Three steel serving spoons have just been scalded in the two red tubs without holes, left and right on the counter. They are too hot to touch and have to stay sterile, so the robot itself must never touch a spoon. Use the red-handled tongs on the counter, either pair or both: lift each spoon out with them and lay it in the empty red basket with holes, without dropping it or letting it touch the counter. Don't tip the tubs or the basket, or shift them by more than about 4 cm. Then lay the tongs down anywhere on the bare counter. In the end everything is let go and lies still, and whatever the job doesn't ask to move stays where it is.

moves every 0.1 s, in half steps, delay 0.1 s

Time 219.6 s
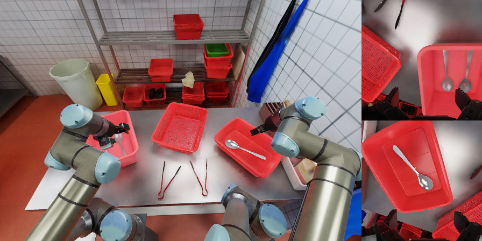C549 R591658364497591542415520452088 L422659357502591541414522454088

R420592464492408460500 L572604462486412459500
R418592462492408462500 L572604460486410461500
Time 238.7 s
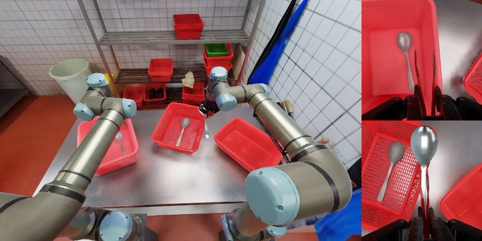C549 R532671406501599514600500496009 L401671389495599513593500537025

R413596522500530500491 L441632481500488500500
R423604518500528500491 L451638483500490500500
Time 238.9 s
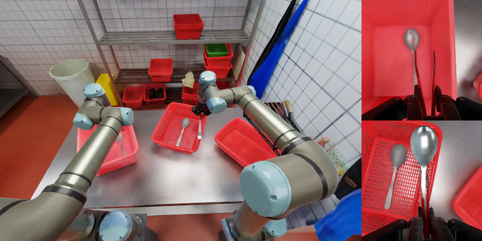C549 R523679409502599514599500486009 L395683387494599513591500541025

R439614515500520500491 L467628488500494498500
R447620511498518500491 L474614491500494498500
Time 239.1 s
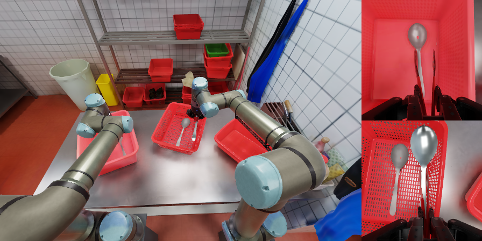C549 R517689410503599514598500478009 L392696385494599513590500543025

R460622508498514500491 L484578495
R466622506500512500491 L488554497
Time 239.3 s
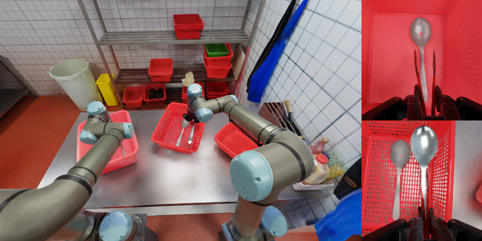C549 R513699411503599513597500474009 L390705385494599512590500544025

R478604505500508500491 L494522500
R484586503 L498510500
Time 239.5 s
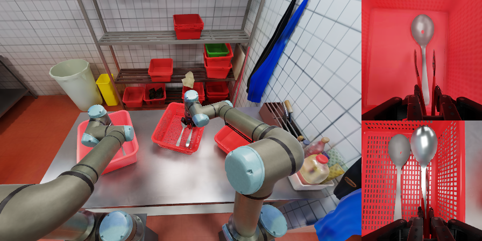C549 R511710412504599514596500471009 L389708385494599512590500545025

R492558502
R496544498
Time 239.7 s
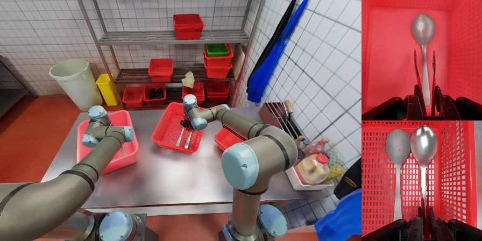C549 R510715412504599514596500470009 L389708385494599512590500545025

R500522498500500500515
R500514498500500498515
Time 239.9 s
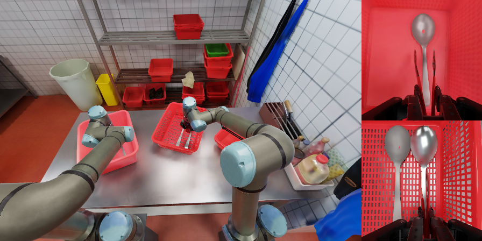C549 R510718412504599514596501470009 L389708385494599512590500545025

R500506498500500498515
R500506498
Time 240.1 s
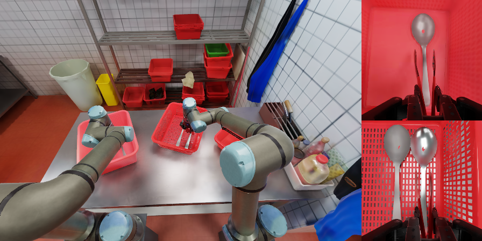C549 R510718412504599514596500471024 L389708385494599512590500544025

hold
hold
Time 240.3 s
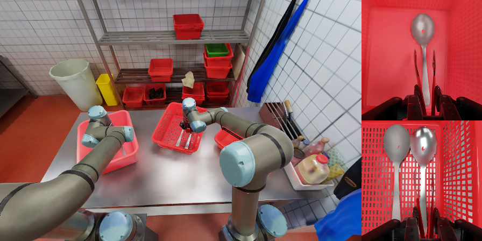C549 R510718412504599514596500471024 L389708385494599512590500544025

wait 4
R500486500 L502510500500496500500
R500472500 L504522500500494500500
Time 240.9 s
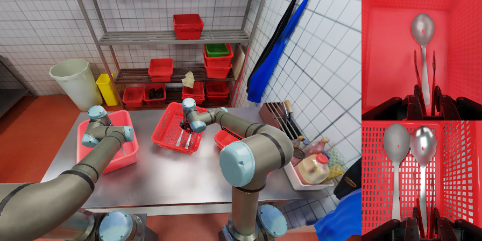C549 R510718412505599514596500470024 L389708385494599513589500545025

R500432500 L506544500500492500500
R500402500 L506556500500494502500
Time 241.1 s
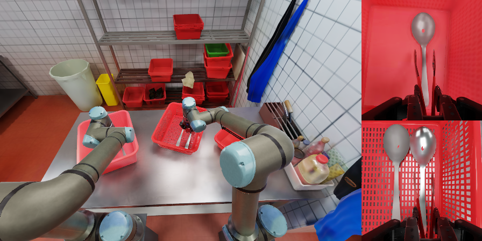C549 R510714412505599513596499470024 L390711385494599513588499547025

R505370484 L504550500
R512360471 L500536500
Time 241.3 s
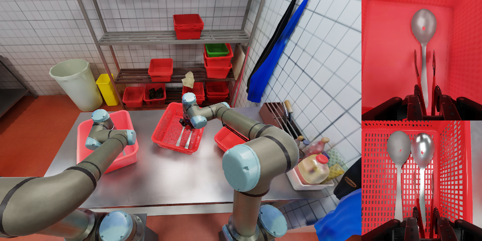C549 R510704411505599513596499470024 L391716385493599513587500549025

R518370453 L498518500498500500476
R523390445 L498510498498500500476
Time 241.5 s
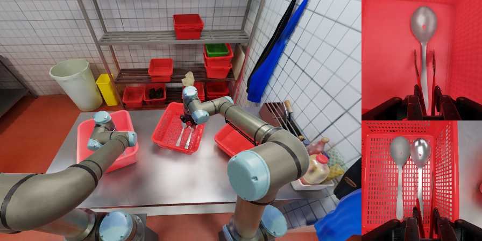C549 R512691407505599513596499470024 L390718385493599513587500549024

R518428453 L498502498498500500476
R514452467 L498500502500500500492
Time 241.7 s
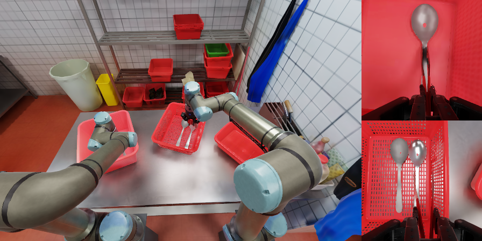C549 R514683402505599514596500470024 L390718385493599512587500549008

R507480486 L498500502500500500492
R504490492 L500500502500500500492
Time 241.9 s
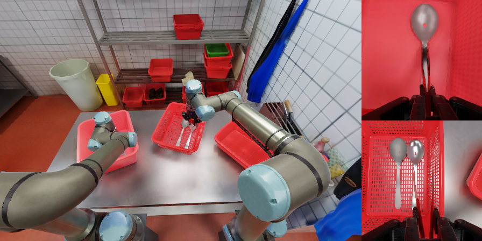C549 R514681400505599514596500470024 L390718385493599512587500549008

hold
hold
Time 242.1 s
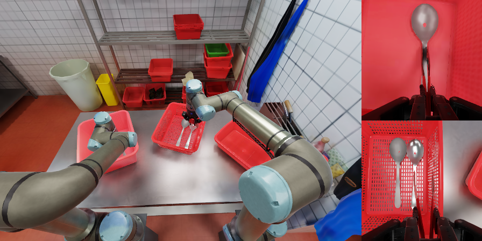C549 R514681400505599513596499470024 L390718385493599512587500549008

R500496500
R500496500
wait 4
L500490500
L500482500
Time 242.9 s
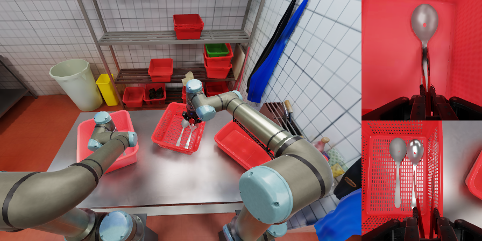C549 R514681400505599514596500470024 L390718385493599512587500548008

L500460500
L500448500
